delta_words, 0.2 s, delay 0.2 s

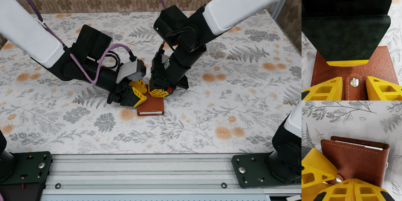R 2 425 375, -49 87 0, 87 49 2, 0. L -34 425 369, 82 57 -1, -1 0 -100, 27. Camera 457, -2 77 63, 100 2 0

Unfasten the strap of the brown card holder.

R right 3 down 14 near 6 tipnear 1 tipright 2 L left 5 down 7 near 2 tipnear 1 ccw 1 tipleft 1 close 9
